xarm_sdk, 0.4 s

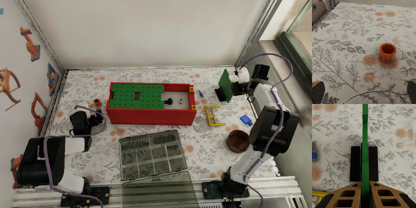R 466 -431 131, 63 9 -77, 14 -99 0, 6. L 386 339 65, 88 19 -43, 20 -98 -1, 93. Camera -102 16 879, 54 -3 -84, -5 -100 1
right.set_servo_cartesian([466.3, -431.1, 131.0, 179.9, -39.3, 7.9])
right.set_gripper_position(55)
left.set_servo_cartesian([385.7, 339.4, 64.9, -178.1, -64.2, 10.1])
left.set_gripper_position(850)

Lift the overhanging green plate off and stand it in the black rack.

right.set_servo_cartesian([466.4, -431.1, 123.1, 180.3, -38.7, 7.5])
right.set_gripper_position(0)
left.set_servo_cartesian([385.7, 339.4, 65.0, -178.0, -64.3, 10.0])
